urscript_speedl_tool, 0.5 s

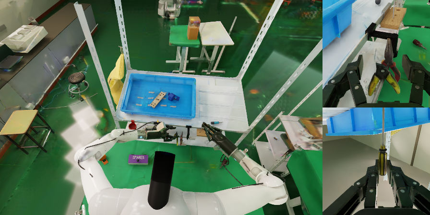R 313 905 621, -62 -1 79, -79 4 -62, 13. L 135 1005 623, 91 31 27, 26 5 -96, 65. Camera 1281, 2 76 65, 100 -3 0

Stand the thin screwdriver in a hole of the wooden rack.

speedl(in_tool([0.017, -0.003, 0.002, 0.00, 0.04, 0.00]), a=5) # right
rq_move(255) # right
speedl(in_tool([0.000, 0.000, 0.000, 0.00, 0.00, 0.00]), a=5) # left
rq_move(79) # left
